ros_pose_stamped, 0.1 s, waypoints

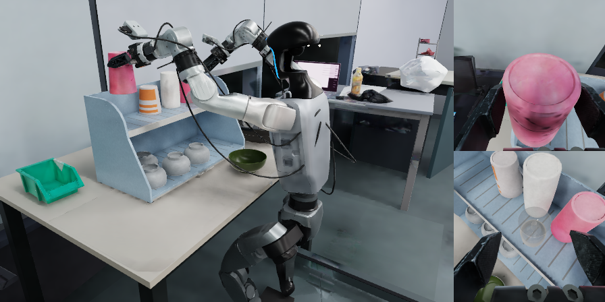R 401 -94 344, 59 49 -65, 64 -77 0, 76. L 437 259 403, 93 18 -31, 19 -98 -2, 65. Camera -343 922 528, 49 -78 -37, -85 -53 0
right_pose: {position: {x: 0.4007, y: -0.0938, z: 0.3437}, orientation: {x: -0.853, y: -0.308, z: -0.396, w: 0.143}}
right_gripper: {position: 0.0760}
left_pose: {position: {x: 0.4370, y: 0.2588, z: 0.4027}, orientation: {x: -0.807, y: -0.071, z: -0.584, w: 0.061}}
left_gripper: {position: 0.0651}

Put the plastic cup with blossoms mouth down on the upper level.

right_pose: {position: {x: 0.4006, y: -0.0935, z: 0.3440}, orientation: {x: -0.852, y: -0.310, z: -0.397, w: 0.143}}
left_pose: {position: {x: 0.4532, y: 0.2383, z: 0.3920}, orientation: {x: -0.803, y: -0.089, z: -0.583, w: 0.083}}
left_gripper: {position: 0.0470}
